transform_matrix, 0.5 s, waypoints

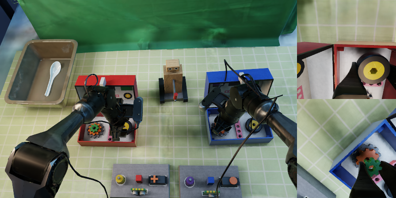R 351 -161 53, 7 8 -99, 76 -65 0, 33. L 335 175 47, 1 -12 -99, -100 0 -1, 54. Camera -2 5 851, 49 10 -87, 5 -100 -8
right matrix: 0.648 0.758 0.070 0.351 0.754 -0.652 0.077 -0.161 0.104 0.003 -0.995 0.053; gripper: 0.033
left matrix: 0.004 -1.000 0.006 0.335 -0.993 -0.004 -0.117 0.175 0.117 -0.005 -0.993 0.047; gripper: 0.054

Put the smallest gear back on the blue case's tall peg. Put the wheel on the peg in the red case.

right matrix: 0.650 0.758 0.061 0.352 0.754 -0.652 0.072 -0.161 0.094 -0.001 -0.996 0.041; gripper: 0.000
left matrix: 0.004 -1.000 0.005 0.335 -0.993 -0.005 -0.114 0.176 0.114 -0.004 -0.993 0.038; gripper: 0.012
